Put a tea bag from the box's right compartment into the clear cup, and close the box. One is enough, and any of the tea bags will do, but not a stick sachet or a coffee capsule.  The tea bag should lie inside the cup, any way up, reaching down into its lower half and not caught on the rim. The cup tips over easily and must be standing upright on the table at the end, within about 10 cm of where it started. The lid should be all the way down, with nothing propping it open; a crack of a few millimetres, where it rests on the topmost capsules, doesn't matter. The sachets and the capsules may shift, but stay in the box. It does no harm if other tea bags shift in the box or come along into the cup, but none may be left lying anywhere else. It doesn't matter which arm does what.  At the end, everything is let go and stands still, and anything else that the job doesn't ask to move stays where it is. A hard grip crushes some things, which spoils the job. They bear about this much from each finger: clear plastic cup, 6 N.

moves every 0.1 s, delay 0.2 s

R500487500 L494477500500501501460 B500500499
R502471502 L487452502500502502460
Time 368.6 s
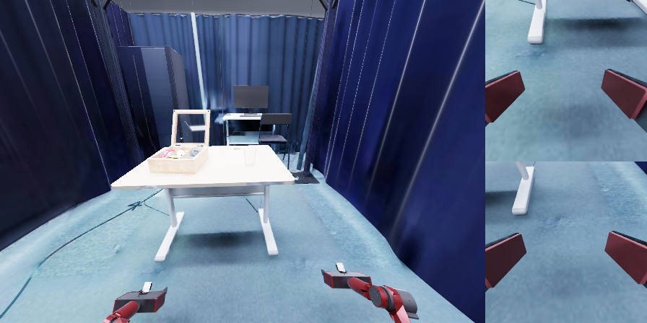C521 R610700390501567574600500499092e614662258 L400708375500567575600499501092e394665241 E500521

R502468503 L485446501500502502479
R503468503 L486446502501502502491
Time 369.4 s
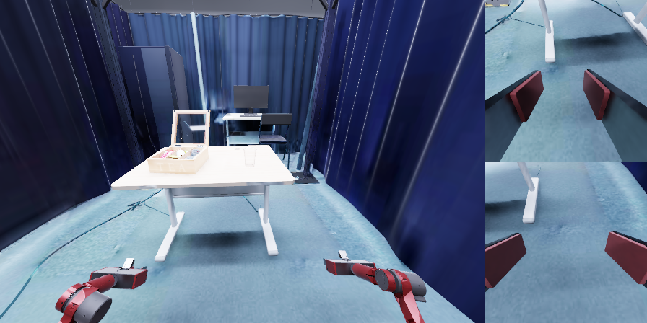C521 R609679390500568573600501499092e614660264 L389668373500567574600504496047e378660252 E500521

R502467502 L486446501500502502500
R502467502 L486445501501502502500
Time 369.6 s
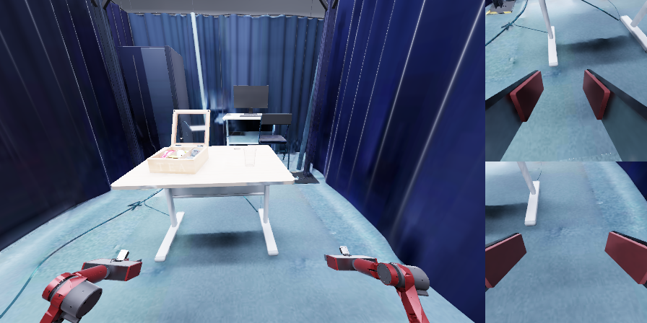C521 R609675390500568573600501499092e614660266 L387660373500567574600506495047e374658257 E500521

R502468502 L486444501501502503500
R502468502 L485445501501502503500
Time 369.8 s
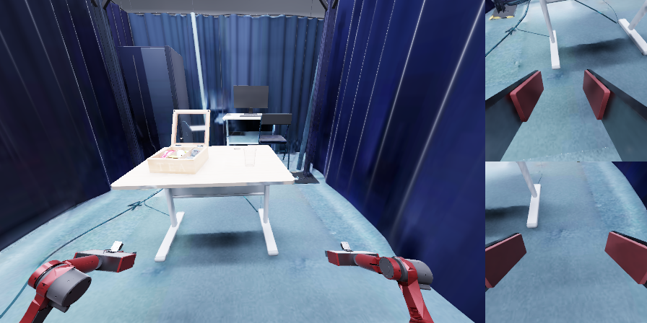C521 R609667390500568573600501499092e615658270 L383646373500567574599507493047e368653266 E500521

R503467502 L485444502497502502500
R503467501 L485444502494502502500
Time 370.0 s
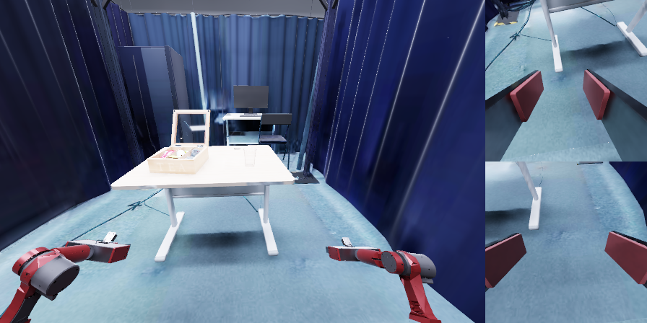C521 R609663390500568573600501499092e615658272 L381637372500567574599509492047e365650272 E500521

R502467501 L485442502493503503500
R502467502 L485441501491502503500
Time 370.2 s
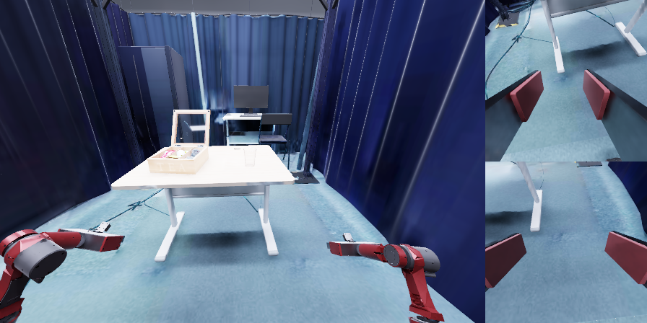C521 R609655390500568573600501499092e615656277 L377623372500570572599510489047e359639285 E500521

R502468502 L485443500491502502500
R502468502 L486443501491503502500
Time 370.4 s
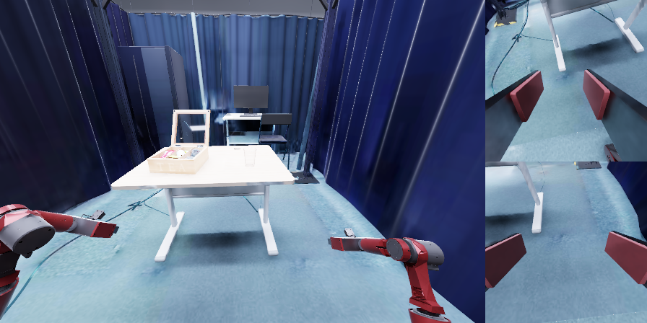C521 R609649390500568573600501499092e615654281 L375612372501575566598511486047e354628296 E500521

R502467502 L485443502491502502500
R502467501 L485441503491502502500
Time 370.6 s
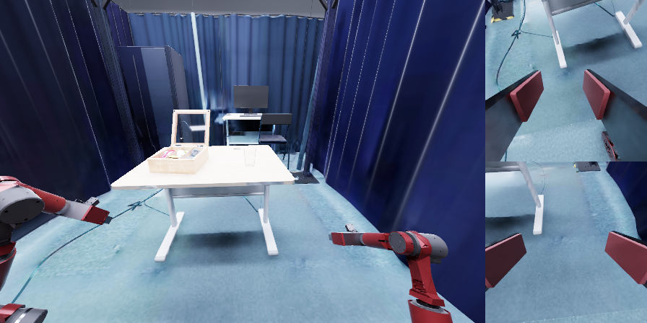C521 R609644390500568573600500499092e616652284 L372604372501579562598511484047e352618303 E500521

R502468501 L486445504491504503500
R502469502 L486447505491507504500
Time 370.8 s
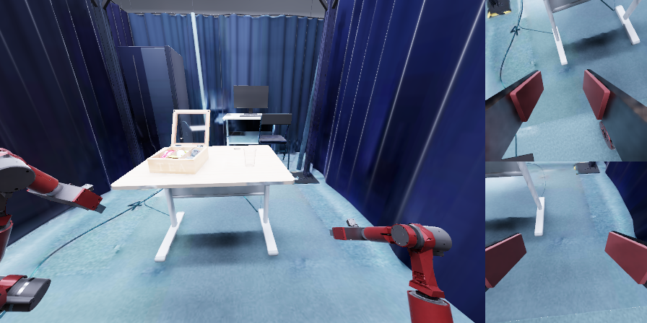C521 R609638391500568573600500499092e616649289 L369593373501583556598511482047e351604311 E500521

R502472502 L487452506492510506500
R502474501 L488456506493513507500
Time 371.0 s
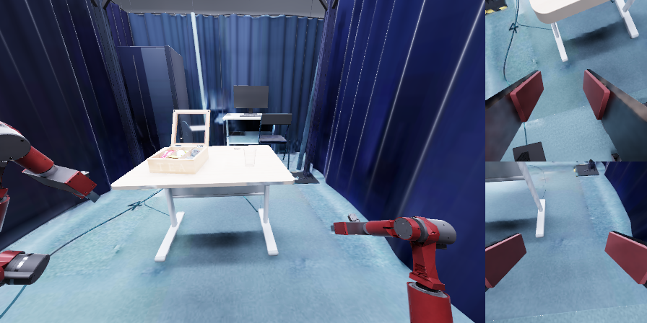C521 R609631391500568573600500499092e616646294 L366579374501588547596512476047e349587316 E500521

R502474500 L488456506494514507500
R502474501 L488461506499514507500
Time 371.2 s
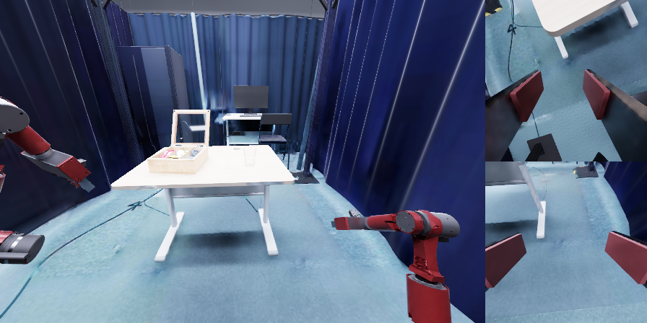C521 R609626391500568573600500499092e616643298 L363570376501591541593515466047e349575319 E500521

R503483501 L496475504498508503500
R502492501 L498486501495501500500e506479503
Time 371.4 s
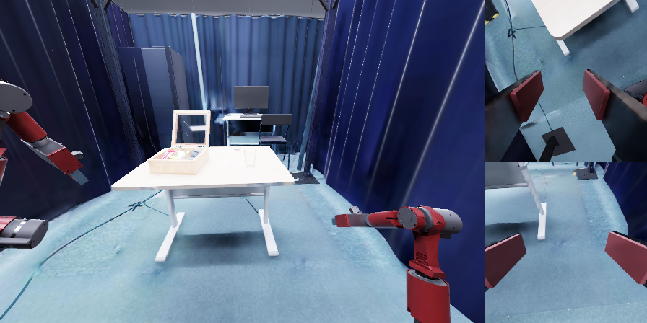C521 R609624391500568574600500499092e616642299 L360565377499592538589518458047e352569321 E500521

R501486500 L494480502499506503500e505479503
R502486500 L495480503498507503500
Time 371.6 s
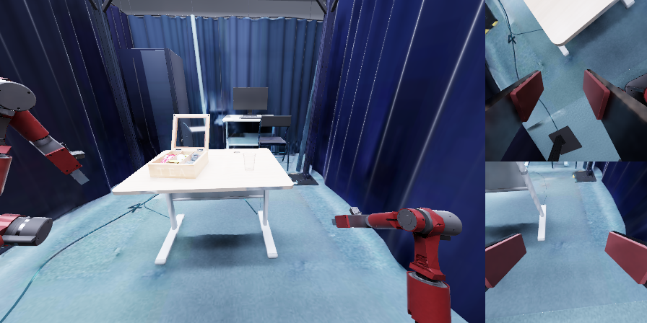C521 R608619388501567574600500498092e614637295 L358559377500593536585519450047e352562321 E500521

R502492500 L497488501495501500500
R502486500 L494481502499506503500
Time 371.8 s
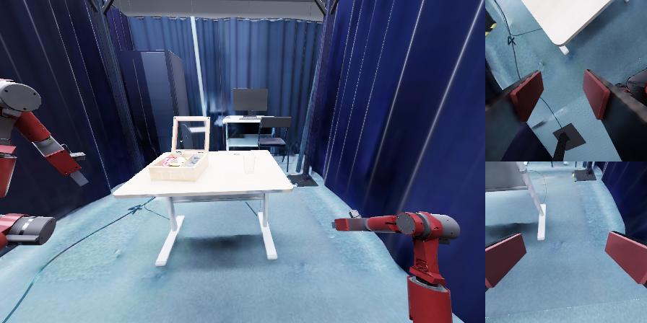C521 R609630392500568573600500500092e617646298 L359568378499594535583520447047e355571322 E500521

R502486501 L494480503498506503500
R502491501 L496487501496501500500e504480502
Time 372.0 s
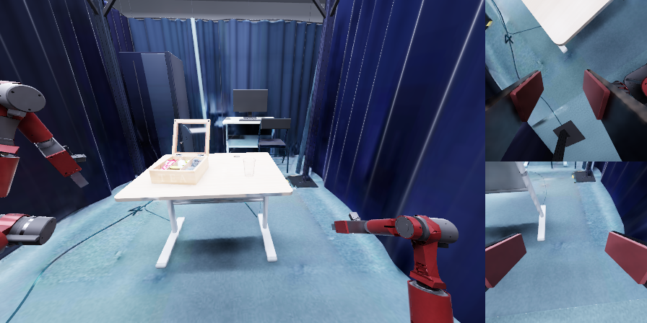C521 R610631391501567574600500498092e616646294 L359569381501595531581518445047e355569325 E500521

R502486500 L494481502499506502500e503481502
R502487501 L495480503497506502500
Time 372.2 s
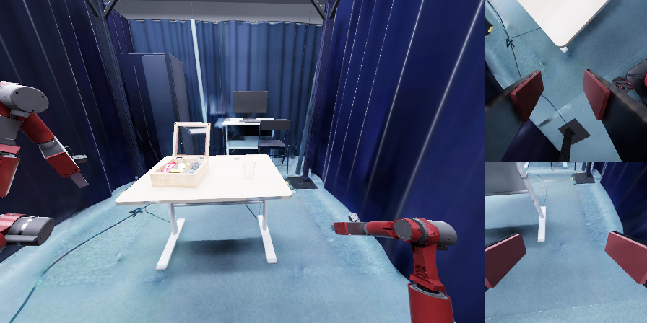C521 R611632389501567574600500499092e617646290 L358569378500595530578519440047e355568320 E500521

R502483501 L494477503499508503500
R501486500 L494480502498507502500
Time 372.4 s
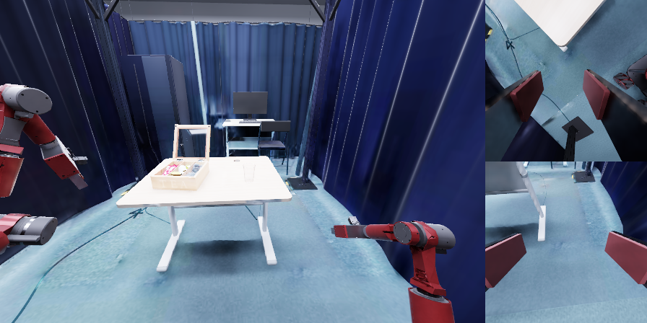C520 R607634392501567574600500498092e613647291 L353569383500596528574519436047e352567325 E500521

R501492501 L496487501494501500500
R502486500 L494480502498506503500e504475502
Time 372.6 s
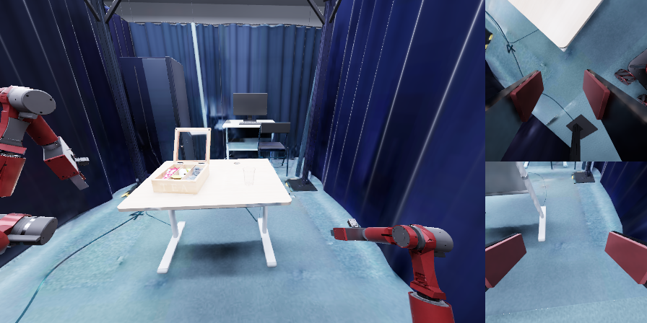C521 R609637390502568574600500498092e614648287 L354570383500596528570520431047e353567324 E500521

R502485500 L495480502498507502500e505475503
R502492501 L497488502495501499500
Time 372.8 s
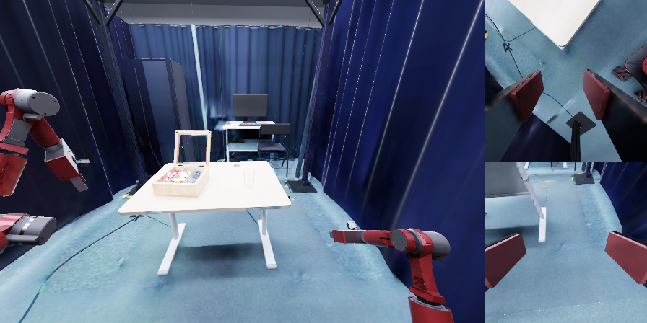C521 R609643390502568574600500498092e614652285 L353575384500597524567518428047e353569325 E500521

R502486501 L494480502499506503500
R501486501 L494480502499507502500
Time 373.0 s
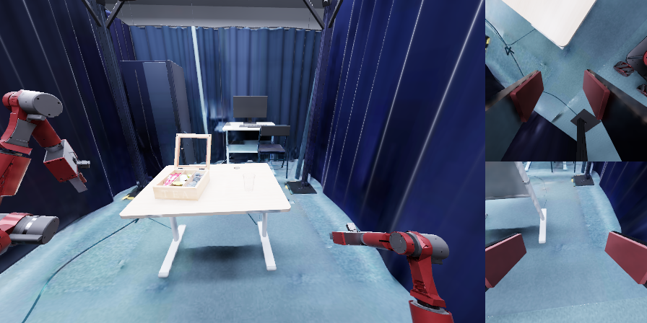C521 R609642391502567574600500498092e614650283 L353573384500598522564516425047e355566325 E500521

R502491501 L497487501496501499500
R502486500 L494480501499507502500e503477502
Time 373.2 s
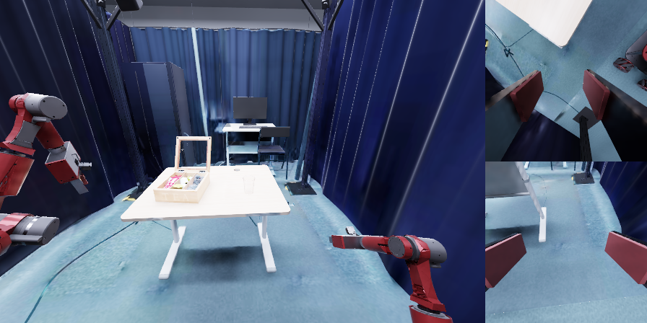C521 R607645390501567574600500498092e613651281 L351574383500598520560516422047e353566323 E500521

R502486501 L494480501498507502500
R502491501 L497488501495501500500
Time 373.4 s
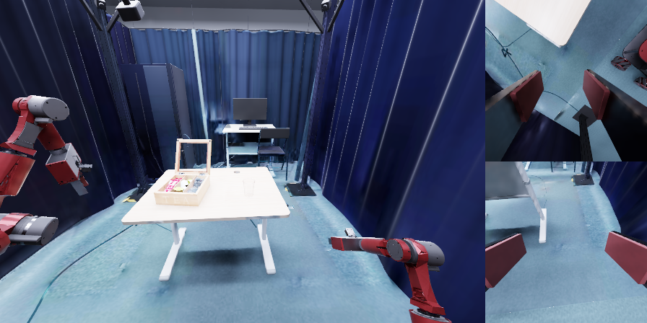C521 R609650393501567574600500498092e614654282 L352579387500598518560514421047e355568326 E500521

R501485501 L494480501499507502500
R501486501 L494479502499506502500
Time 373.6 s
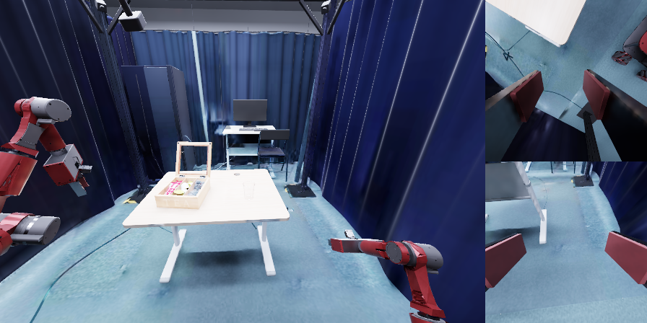C521 R609655390502567574600500498092e613656277 L350582385500599516554513417047e355570325 E500521

R502492501 L497487502496501500500
R502485501 L495480500499507501500
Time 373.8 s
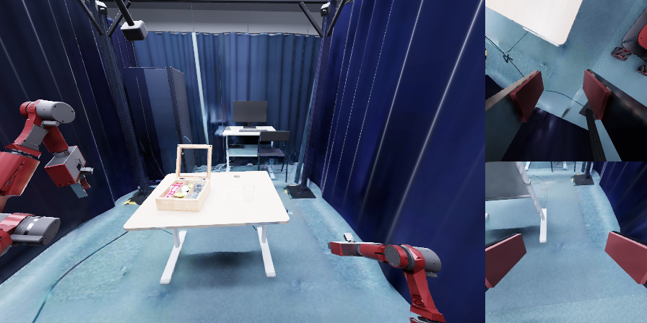C521 R610653391502567574600500497092e614653276 L351579388500599514548513413047e356566327 E500521

R502485501 L494480500498507501500
R502492501 L496488501496501500500e506477503
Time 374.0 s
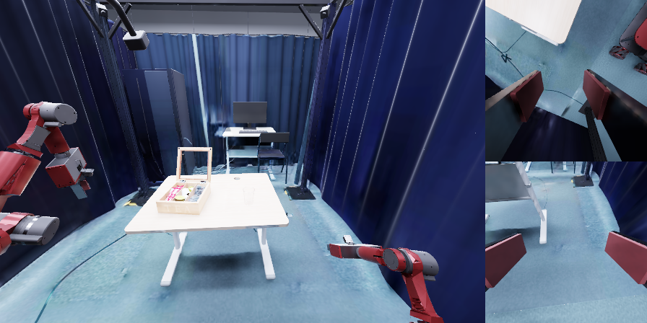C520 R608657389502568574600500497092e611654272 L348581388500599512545511412047e353565326 E500521

R502486501 L493479500498506502500
R502486501 L494479500498507501500
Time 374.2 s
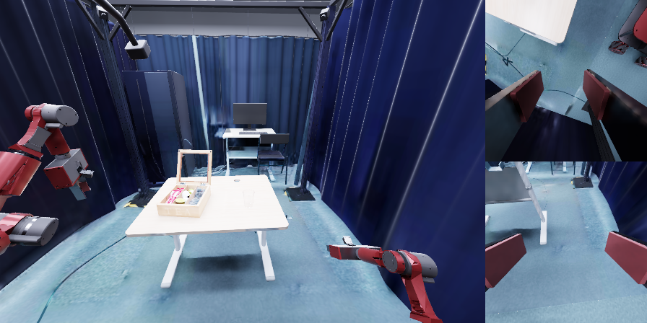C521 R609662390502567574600500497092e612657271 L348585388500599510542509410047e354568327 E500521

R502491501 L496488501496501499500
R502485501 L494479499498507501500
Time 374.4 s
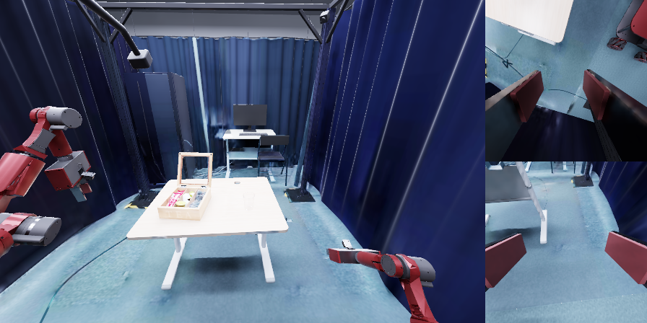C521 R609662388501567574600500498092e613655267 L348584383499600508538508408047e355565322 E500521

R501486501 L494479499498507501500
R502492501 L497488501496501499500
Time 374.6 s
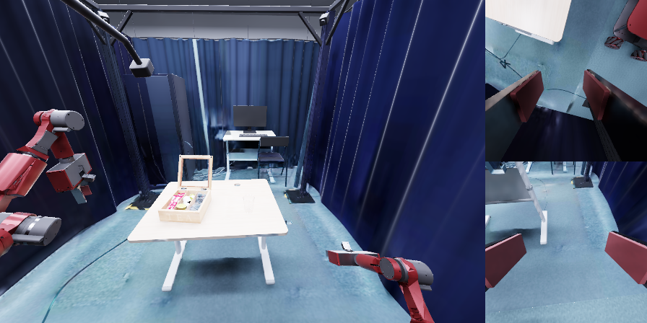C520 R610667391502567574600500497092e613657268 L348588389500600506534505406047e356566327 E500521

R502485501 L494479499498507501500
R502485501 L493479499498507501500
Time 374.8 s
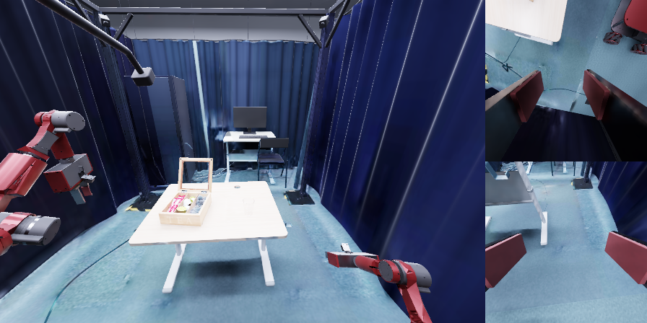C520 R611668392501567574600500499092e616655268 L348587386500600504532504405047e358563325 E500521

R502491502 L496488501497501499500
R502494502 L498493501
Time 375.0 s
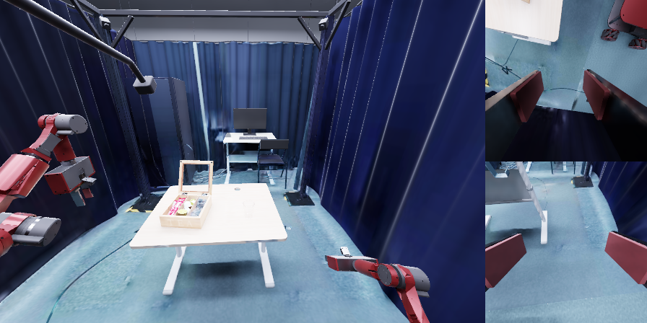C521 R608674391502568573600500497092e611658267 L345591389500600502525502403047e354567327 E500521

R502495501 L498496500
R502495501 L499497499
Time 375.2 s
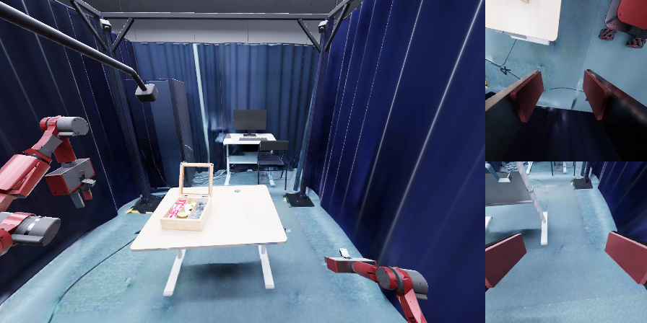C521 R603679392501567574600500499092e608661266 L339596386500600500526500403047e350569325 E500521

R502495502 L499497499
R501498501 L498497500
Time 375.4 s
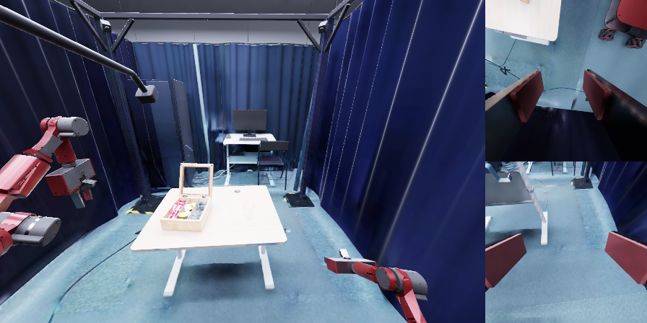C521 R603680392501567574600500499092e608661265 L339596386500600500526500403047e351569325 E500521

L498497500
L499497499
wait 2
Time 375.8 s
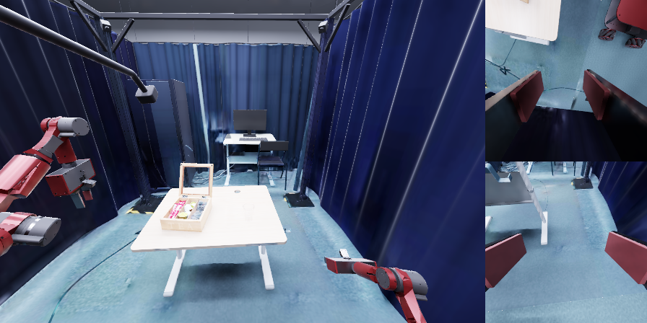C521 R603680392501567574600500499092e608661265 L339597386500600500526500403047e351569325 E500521

E657591
E657591
E611545
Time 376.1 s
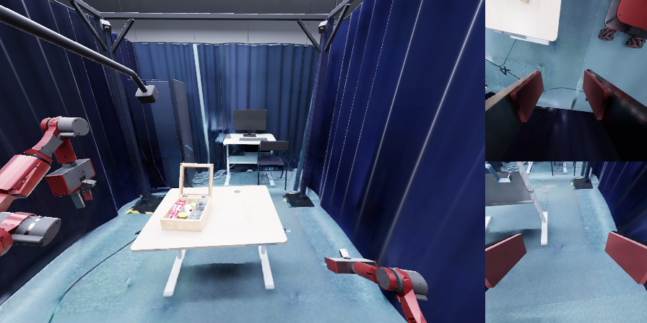C521 R603680392501567574600500499092e608661265 L339597386500600500526500403047e351569325 E506525

E542509
E507501
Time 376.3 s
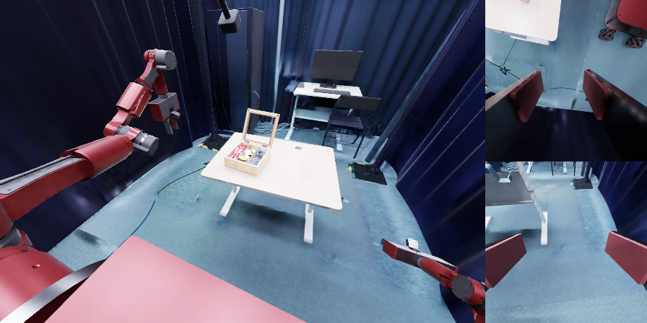C537 R658673333531567567591500459092e611655215 L414590435500600500484500401047e399563374 E525538

hold
B504498494
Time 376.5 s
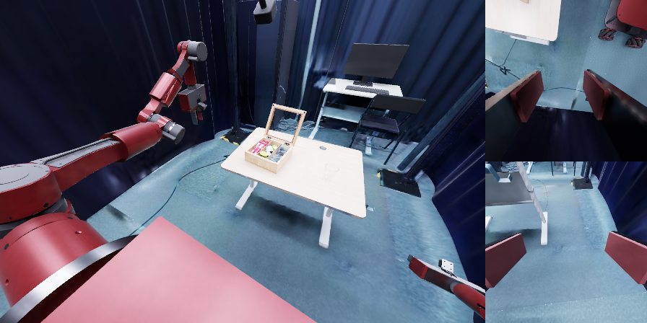C539 R669675310539567563585500447092e607656200 L441592444500600500471500404047e419564385 E531539

B509495489
B513493484
B516492482
